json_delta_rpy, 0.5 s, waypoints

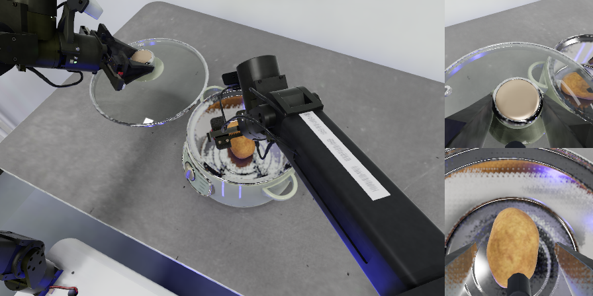R 415 64 120, 39 34 -85, 66 -75 0, 75. L 392 271 244, 71 -43 -55, -52 -86 1, 45. Camera 86 -41 606, 47 22 -85, 43 -90 0

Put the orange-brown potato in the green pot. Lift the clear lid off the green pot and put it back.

{"right": {"position": {"x": -63.6, "y": -62.3, "z": 66.8}, "rotation": {"roll": 14.3, "pitch": 1.8, "yaw": -10.3}, "grip": 0.45}, "left": {"position": {"x": 0.9, "y": -34.7, "z": -3.1}, "rotation": {"roll": 0.3, "pitch": 0.4, "yaw": -0.2}, "grip": 0.00}}
